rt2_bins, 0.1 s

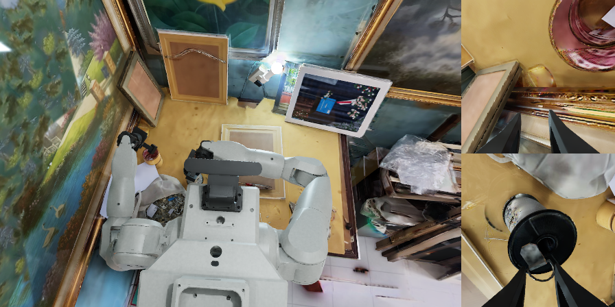R 433 166 178, 9 30 -95, 27 91 31, 27. L 572 461 175, 57 7 -82, -74 48 -47, 27. Camera -123 -29 1325, 49 3 -87, 7 -100 1

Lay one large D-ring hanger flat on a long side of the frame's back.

0 138 123 128 129 128 123 192 128 128 128 128 128 128 176
